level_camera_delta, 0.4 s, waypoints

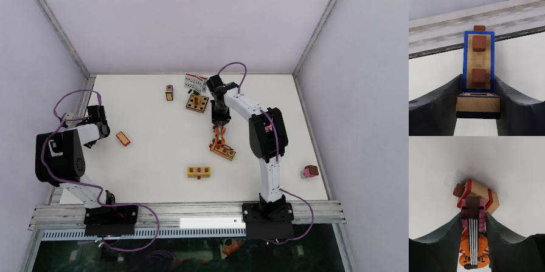R 85 865 545, -1 97 24, 100 1 2, 26. L -522 881 466, -84 51 15, 20 3 98, 31. Camera 928, 2 88 48, 100 -2 0

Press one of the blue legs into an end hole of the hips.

R499504501500500500474 L499489501504500500469
